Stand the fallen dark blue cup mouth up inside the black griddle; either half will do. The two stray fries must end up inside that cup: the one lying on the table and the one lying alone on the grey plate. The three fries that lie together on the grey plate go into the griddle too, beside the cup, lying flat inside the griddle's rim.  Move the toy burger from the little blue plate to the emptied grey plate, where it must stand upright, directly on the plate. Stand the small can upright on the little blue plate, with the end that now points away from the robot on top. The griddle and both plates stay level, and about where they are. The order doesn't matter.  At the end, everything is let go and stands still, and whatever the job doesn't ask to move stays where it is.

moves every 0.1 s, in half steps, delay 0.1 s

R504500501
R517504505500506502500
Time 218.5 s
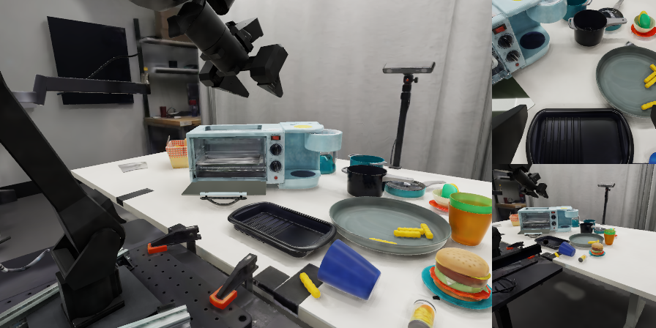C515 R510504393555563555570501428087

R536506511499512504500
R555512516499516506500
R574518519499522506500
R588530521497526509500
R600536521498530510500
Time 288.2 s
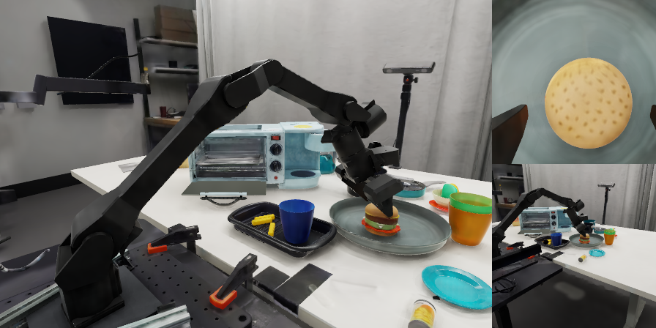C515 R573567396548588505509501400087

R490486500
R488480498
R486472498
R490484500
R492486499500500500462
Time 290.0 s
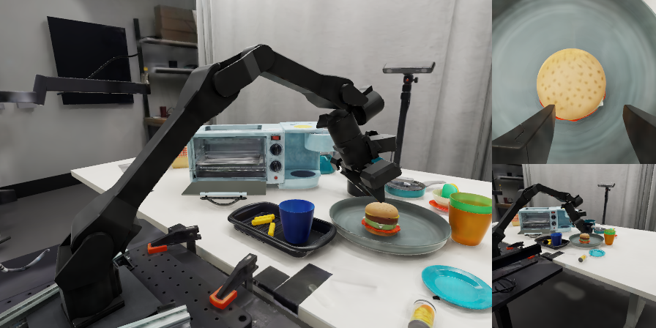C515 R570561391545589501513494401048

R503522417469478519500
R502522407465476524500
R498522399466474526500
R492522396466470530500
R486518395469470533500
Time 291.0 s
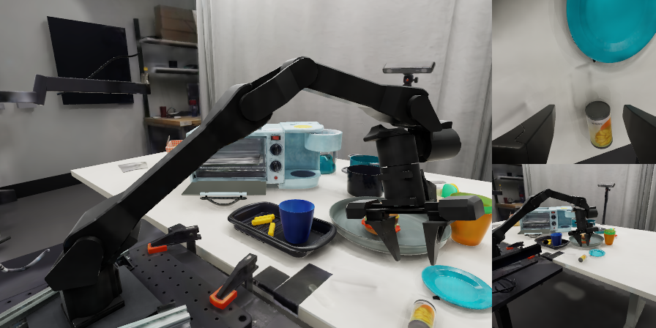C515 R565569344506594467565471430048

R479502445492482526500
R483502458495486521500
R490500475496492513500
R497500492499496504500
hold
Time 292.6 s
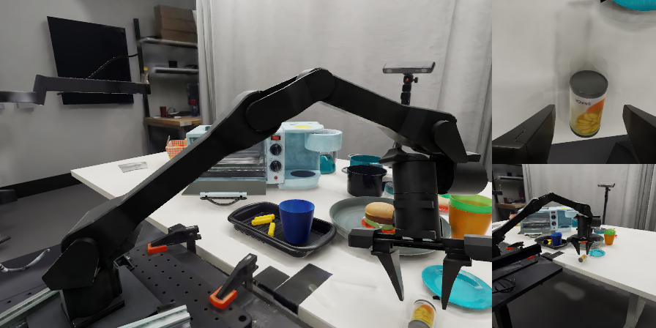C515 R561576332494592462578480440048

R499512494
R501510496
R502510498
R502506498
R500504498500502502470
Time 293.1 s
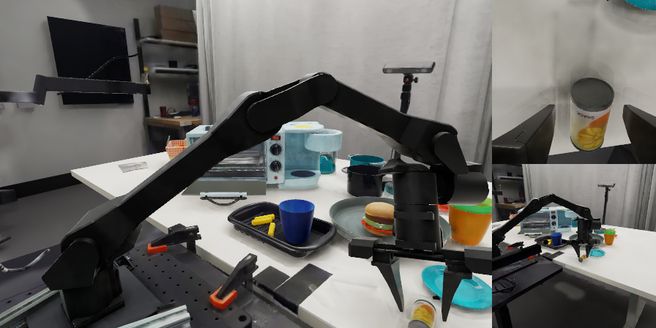C515 R561579331494592462578480440048

R500500498500502500470
R500500498500500500482
R498502500498500502495
R502500500500500500495
R500500500500500500495
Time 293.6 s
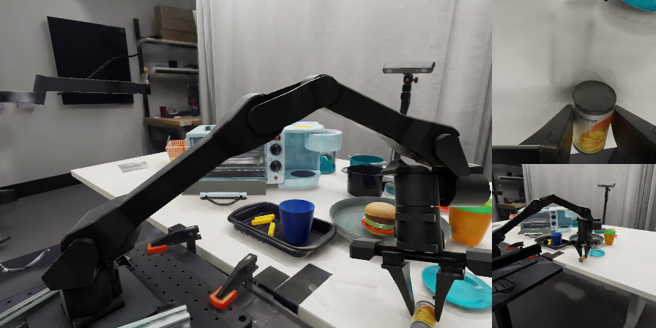C515 R561580330494592462578480440023

R500490500501502496505
R500476502503502493500
R500470500505504491500
R500480500503502495500
R500480500505504491500
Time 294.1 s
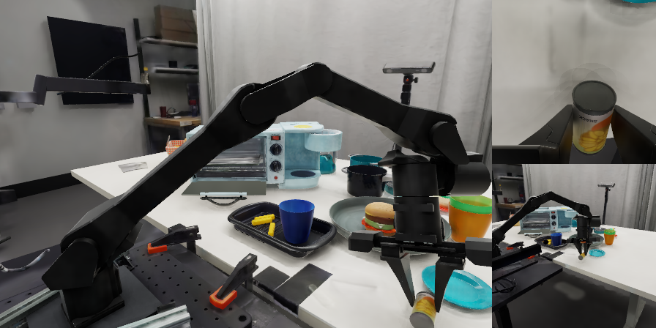C515 R561576331497593464576479439023

R500476500508506487500
R500470500511508482500
R500482500506506489500
R500482500506506489500
R500476500508508487500
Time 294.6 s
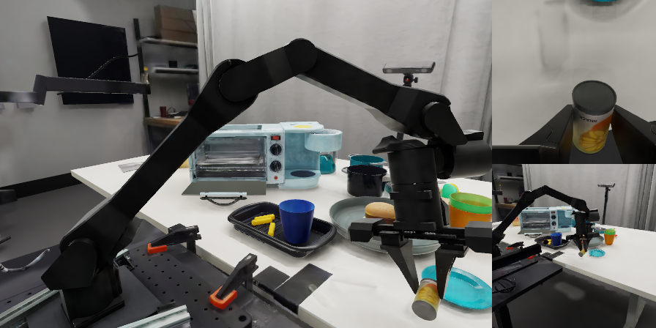C515 R561570330505595469570475433023

R502470500511508482500
R502480500506506489500
R500482502506504489500
R502474500510506486500
R502470500511508482500
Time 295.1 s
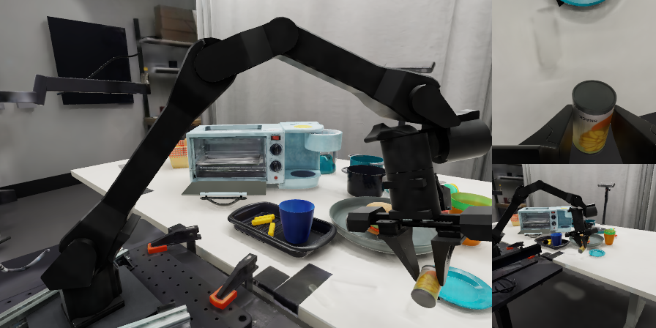C515 R561565331515596475564472428023

R502480500506506489500
R500482500506506489500
R500476502508506487500
R502468500509508482500
R502480500506506489500
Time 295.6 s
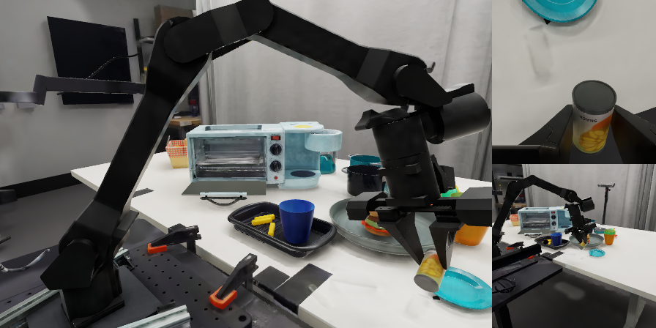C515 R561559331526595482555470422023

R498494498
R500500500
hold
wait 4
R507504503501500496500
R515510506505502491500
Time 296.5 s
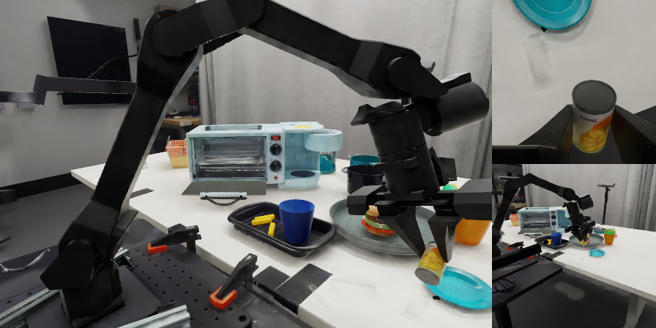C515 R562557331529594483553470421023

R522518509508504489500
R528522510510506486500
R532526511512506484500
R537526515513506482500
R539526518517506479500
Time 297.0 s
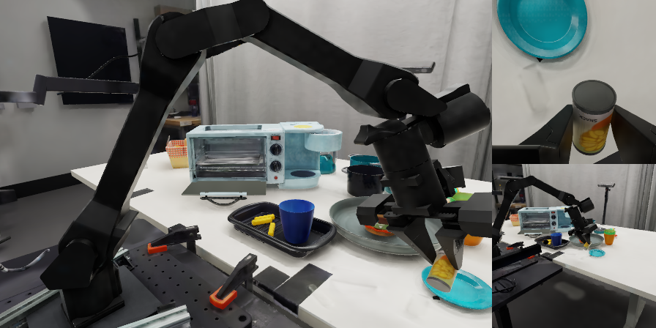C515 R568562333539591489546470416023

R541528518517506477500
R539526518518506475500
R539524518520506473500
R538520520522506472500
R536518521522504472500
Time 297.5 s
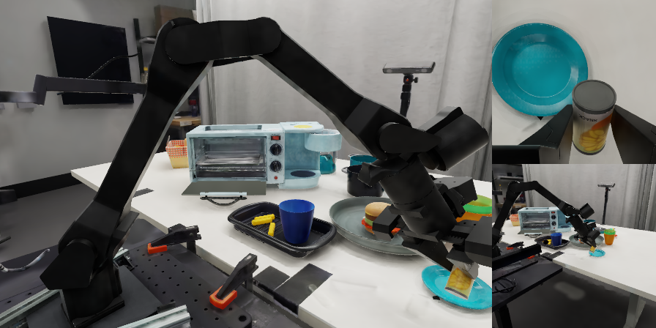C515 R578568338558582500535475410023

R531514517522504472500
R525510518522504472500
R521506519522502474500
R515504518520500475500
R511500517521500477500
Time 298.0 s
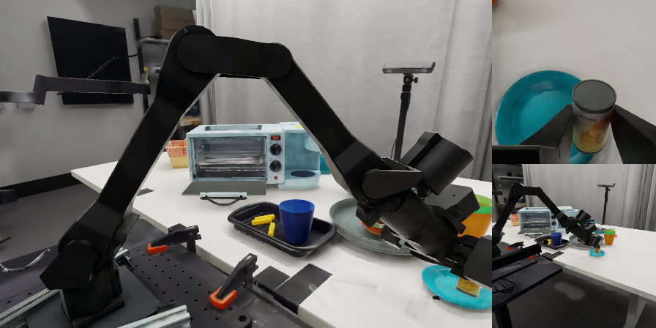C515 R585571342576564512527485405023

R506498515519498477500
R502494514519498479500
R498494512517498479500
R496492511515498481500
R493492509512498484500
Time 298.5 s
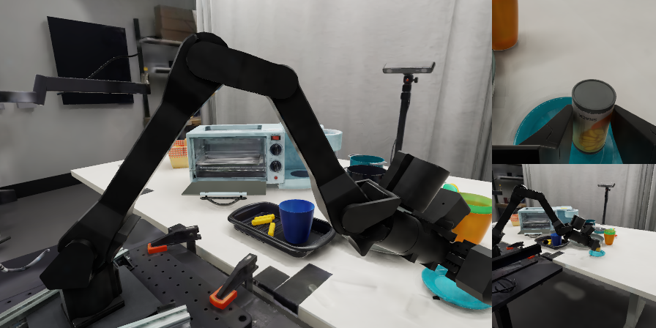C515 R587570346586546521526495404023

R493494509510496488500
R495494505509498491500
R495496505507498493500
R496498503503500495500
hold
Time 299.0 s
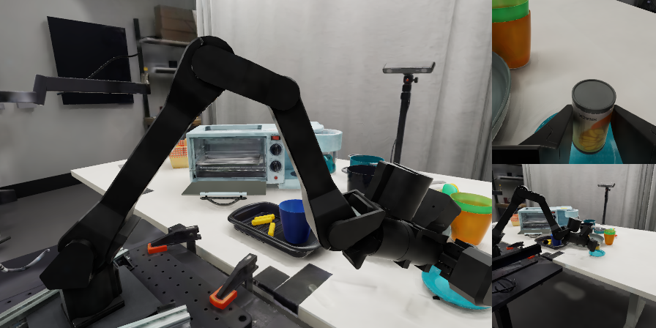C515 R586568348590535526528500404023

hold
hold
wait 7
R502510502
R505522503
R503526504
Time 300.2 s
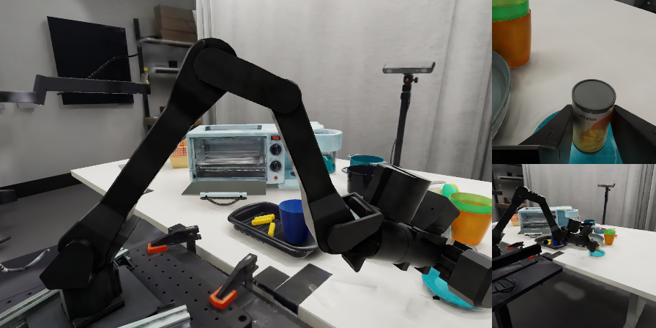C515 R586569348590535526528500404023

R502524502
R500522502
R502518500
R502512500
R500508500
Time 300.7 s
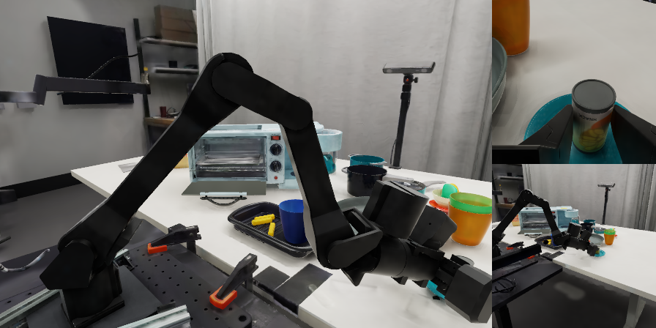C515 R586575348590535526528500404023

R500506500
hold
R500504500502500500526
R498504500502500500526
R498504498500500500516
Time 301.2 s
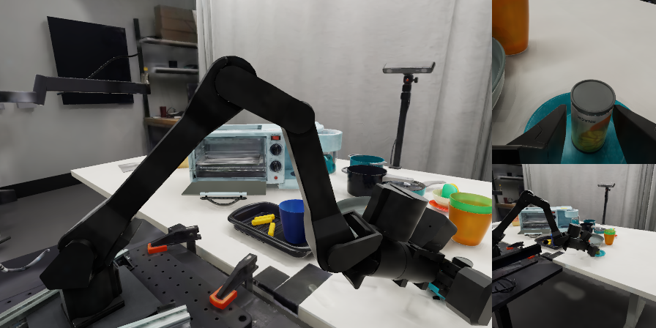C515 R586576348590534526528501404042

hold
hold
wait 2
R492490499
R483486497
R481484495
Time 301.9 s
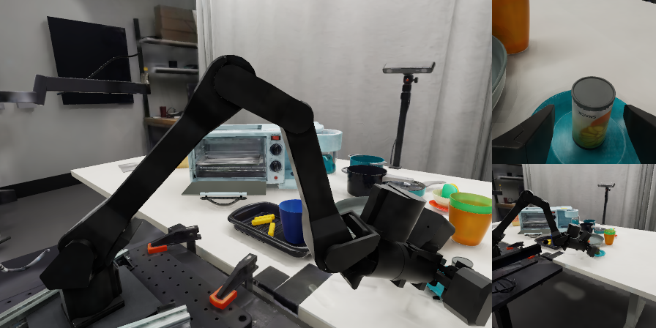C515 R585575348590534526528501404049

R481482493
R479480493
R479482493
R481480495500500502538
R483478497500500502538
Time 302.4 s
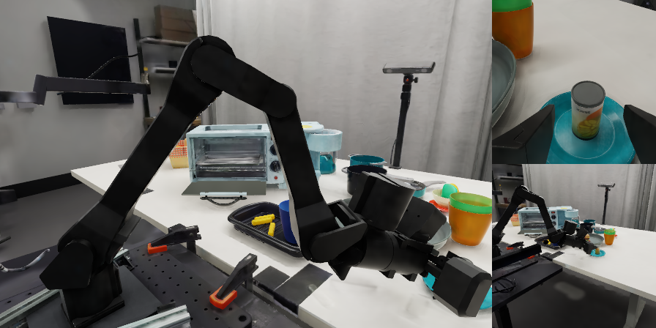C515 R580570347590534526527501404055

R485478496500500500524
R485478496
R485476496
R487478496
R487478496
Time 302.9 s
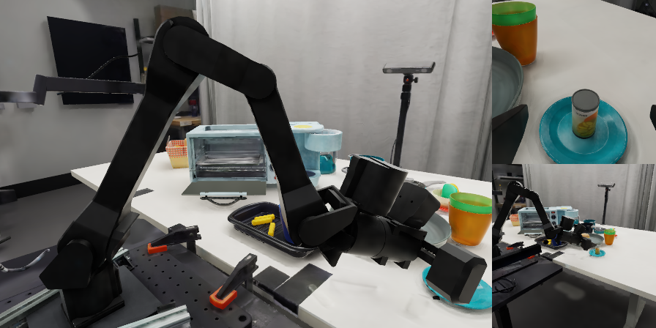C515 R577564346590534526527501404086

R487476496
R490474498
R494486499
R496498499
hold
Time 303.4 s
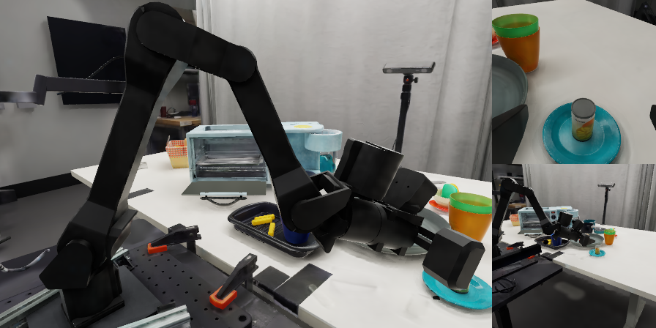C515 R575559345590534526527501404086

hold
hold
hold
hold
hold
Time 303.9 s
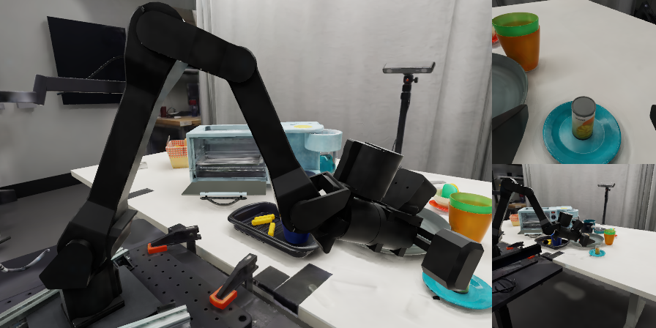C515 R575559345590534526527501404086

hold
hold
hold
hold
hold
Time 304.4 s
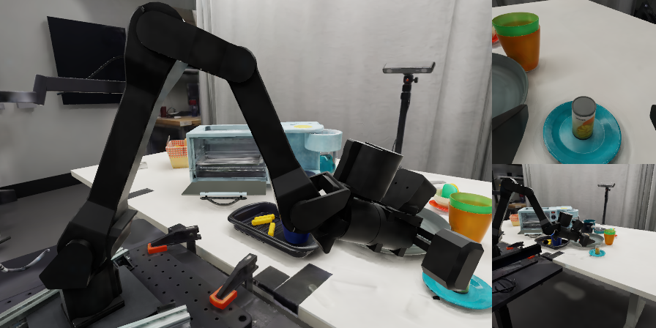C515 R575559345590534526527501404086

hold
hold
hold
hold
hold
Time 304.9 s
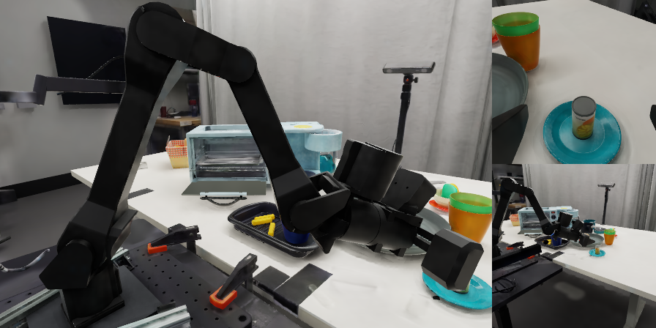C515 R575559345590534526527501404086

done
